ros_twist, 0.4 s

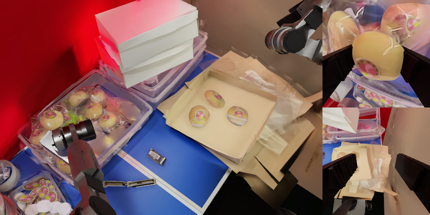R 372 -446 351, 54 -1 -84, -1 -100 1, 72. L 690 268 46, 34 -9 -94, -93 -16 -32, 63. Camera 190 397 902, 38 -46 -80, -77 -64 0

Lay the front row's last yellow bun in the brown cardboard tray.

right_twist: {linear: {x: 0.000, y: 0.000, z: 0.000}, angular: {x: 0.00, y: 0.00, z: 0.00}}
right_gripper: {position: 0.072}
left_twist: {linear: {x: 0.002, y: -0.002, z: 0.019}, angular: {x: 0.00, y: 0.00, z: 0.00}}
left_gripper: {position: 0.059}
